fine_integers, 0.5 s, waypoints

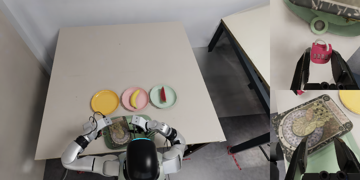R 223 46 122, 17 81 -56, 98 -22 -1, 40. L 209 236 68, 7 -10 -99, -91 -42 -3, 31. Camera -84 40 1076, 51 -3 -86, -4 -100 1
22318,4565,12161,-18374,-14620,-9597,3967,20904,23597,6775,26012,-16705,1827,3099

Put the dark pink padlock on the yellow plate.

23998,-9006,13326,-19784,-11413,-13356,5516,27279,25241,9569,28591,-9301,6596,0
